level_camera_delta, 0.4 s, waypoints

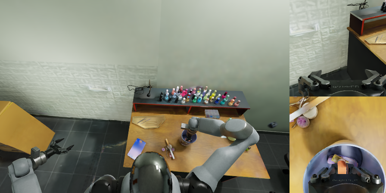R 338 1218 472, 0 100 0, 26 0 97, 20. L -587 988 376, 39 57 72, 88 0 -47, 102. Camera 1272, -2 78 62, 100 3 0

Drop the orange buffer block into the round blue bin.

R500503500500500500517
